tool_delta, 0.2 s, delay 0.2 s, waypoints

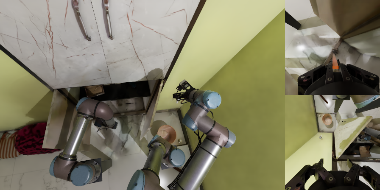R 319 786 358, -8 87 48, -98 0 -18, 87. L -308 1629 436, -9 98 16, -67 -18 72, 20. Camera 1399, 8 92 39, 100 -9 0

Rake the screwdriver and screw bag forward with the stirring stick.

R500500500500500500501 L493502505495495478480
